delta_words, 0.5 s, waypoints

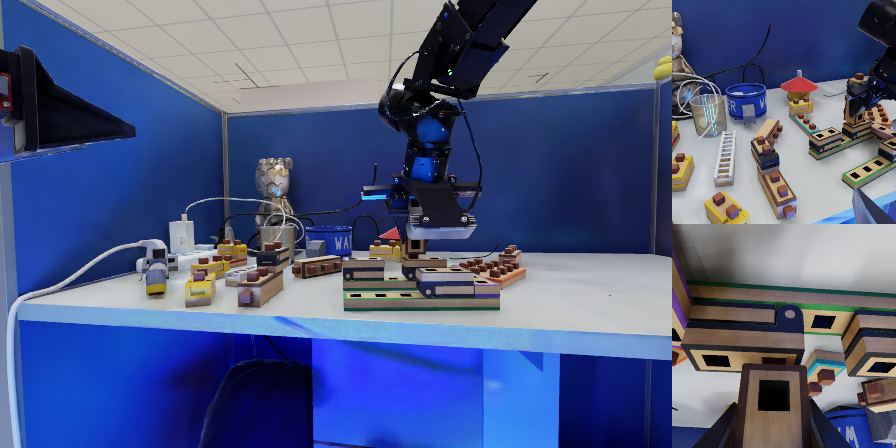R 121 39 480, -1 87 49, -100 2 -5, 32. L -211 -68 273, 54 -1 84, 84 0 -54, 88. Camera 124, 0 4 100, 100 1 0

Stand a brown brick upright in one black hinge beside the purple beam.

R right 2 down 12 near 5 tipnear 2 close 15 L right 0 tipaway 0
